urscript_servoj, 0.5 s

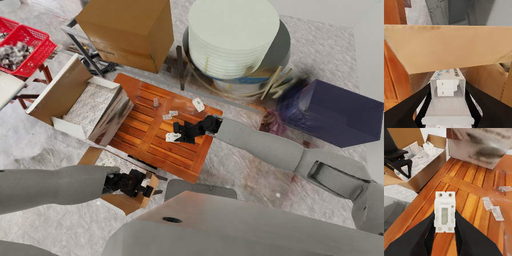R joints -38 -26 83 90 -22 -16 36, 363 185 145, -20 77 -60, 97 23 -2, 31. L joints 16 82 -89 -120 -11 22 22, 125 315 73, -2 -21 -98, -97 24 -3, 57. Torso joints -337. Base. Head 9 69. Camera 150 70 873, 35 6 -93, 16 -99 0
servoj([-0.6615, -0.4544, 1.4521, 1.5710, -0.3754, -0.2744, 0.6237]) # right
rq_move(167) # right
servoj([0.2783, 1.4249, -1.5489, -2.0941, -0.1937, 0.3874, 0.3856]) # left
rq_move(92) # left
set_torso([-0.337])
set_base([0.000, 0.000, 0.0000])
set_head([0.1548, 1.2062])

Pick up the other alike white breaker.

servoj([-0.6611, -0.4528, 1.4467, 1.5805, -0.3718, -0.2761, 0.6207]) # right
rq_move(182) # right
servoj([0.2784, 1.4238, -1.5513, -2.0949, -0.1938, 0.3854, 0.3826]) # left
rq_move(110) # left
set_base([0.000, 0.000, -0.0037])
set_head([0.1550, 1.2086])
